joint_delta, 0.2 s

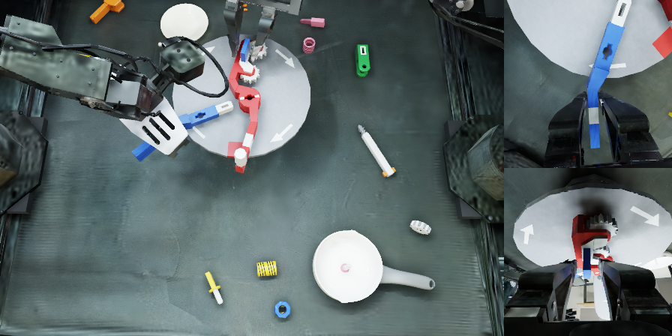R joints -35 35 -27 36 95 71, 152 -2 154, -59 16 -79, -26 -97 0, 24. L joints -3 -4 26 14 58 -54, 23 122 127, 19 -18 -97, -71 -70 0, 12. Camera -263 -23 776, 33 1 -95, 2 -100 0

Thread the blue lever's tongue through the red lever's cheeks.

R500500498500501497501 L500500500500500500488
